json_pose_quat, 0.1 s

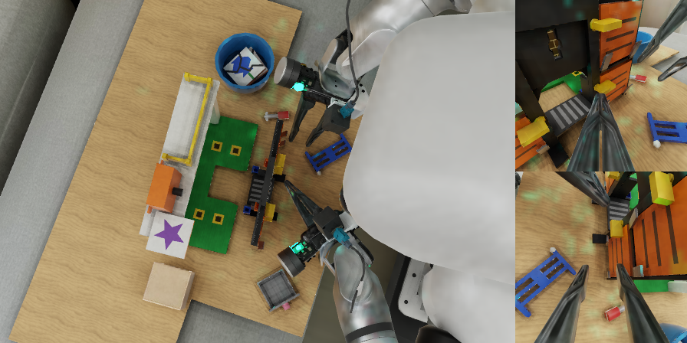R 210 -96 91, 16 73 -66, 94 10 34, 25. L 199 -17 82, 82 -56 -10, -56 -83 0, 0. Camera 202 130 955, 6 -17 -98, -94 -34 0
{"right": {"position": [0.210, -0.096, 0.091], "rotation": [0.175, -0.559, -0.720, -0.371], "gripper": 0.025}, "left": {"position": [0.199, -0.017, 0.082], "rotation": [0.198, 0.710, -0.216, 0.640], "gripper": 0.000}}

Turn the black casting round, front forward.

{"right": {"position": [0.205, -0.091, 0.101], "rotation": [0.184, -0.564, -0.718, -0.364], "gripper": 0.026}, "left": {"position": [0.198, -0.002, 0.087], "rotation": [0.193, 0.712, -0.214, 0.640]}}
